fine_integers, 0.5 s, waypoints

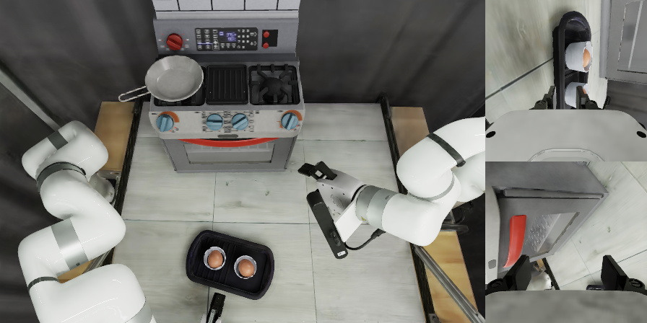R -35 -102 260, 53 54 -65, -45 -47 -76, 81. L -312 121 57, 84 -21 -50, 48 -12 87, 29. Camera -327 63 984, 43 0 -90, 2 -100 1
-3499,-10184,26048,-21418,8702,-4051,8101,-31212,12144,5701,17288,13517,7811,2928

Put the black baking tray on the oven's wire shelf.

-3509,-10187,26044,-21423,8703,-4056,8144,-27672,11271,2760,17269,13512,7826,2834
